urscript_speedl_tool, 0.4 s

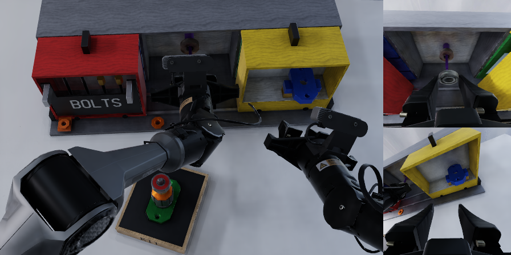R 191 647 348, -12 54 83, 93 35 -8, 47. L 4 664 484, -4 46 89, 100 -1 4, 38. Camera 755, 0 88 48, 100 0 0

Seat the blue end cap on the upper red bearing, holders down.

speedl(in_tool([0.018, 0.021, -0.007, -0.03, 0.10, -0.17]), a=5) # right
rq_move(132) # right
speedl(in_tool([0.001, 0.001, -0.001, 0.00, 0.00, 0.00]), a=5) # left
rq_move(175) # left
